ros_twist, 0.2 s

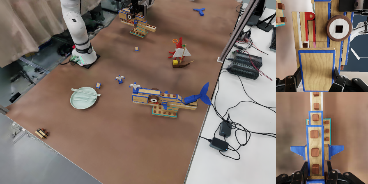R 158 13 172, 1 0 -100, -5 -100 0, 42. L 38 86 119, -25 -97 0, 1 0 100, 64. Camera 838 -1160 901, -28 50 -82, 88 48 -1

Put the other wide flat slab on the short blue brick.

right_twist: {linear: {x: 0.000, y: 0.000, z: 0.000}, angular: {x: 0.00, y: 0.00, z: 0.00}}
right_gripper: {position: 0.042}
left_twist: {linear: {x: -0.005, y: -0.051, z: 0.066}, angular: {x: 0.00, y: 0.00, z: 0.00}}
left_gripper: {position: 0.024}
